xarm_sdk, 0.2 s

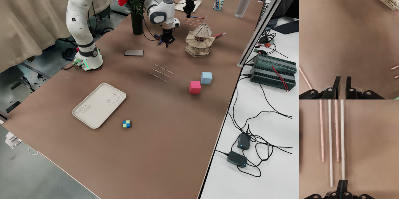R 410 -87 36, 1 8 -100, 100 1 2, 3. L 445 257 128, 14 -15 -98, -39 -92 9, 13. Camera 857 -1141 858, -30 50 -81, 87 49 -2
right.set_servo_cartesian([410.3, -87.3, 35.7, 179.1, -4.8, 90.5])
right.set_gripper_position(30)
left.set_servo_cartesian([445.2, 257.5, 128.2, 175.0, -10.9, -22.0])
left.set_gripper_position(122)

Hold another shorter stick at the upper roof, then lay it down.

right.set_servo_cartesian([411.8, -80.5, 18.5, 180.0, -5.8, 90.8])
right.set_gripper_position(0)
left.set_servo_cartesian([417.4, 290.1, 118.9, 178.1, -7.9, -3.6])
left.set_gripper_position(127)
